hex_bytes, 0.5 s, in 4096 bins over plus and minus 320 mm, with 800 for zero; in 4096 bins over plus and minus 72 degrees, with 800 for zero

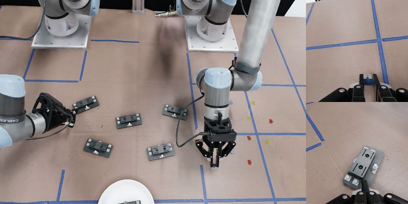R -260 778 398, 41 68 61, 83 0 -56, 0. L 256 748 197, 10 74 -66, -99 14 1, 16. Camera 798, 5 86 50, 100 -6 0

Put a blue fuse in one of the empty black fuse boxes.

800800800800800800FED80F80D7E57EB7B9892FF4
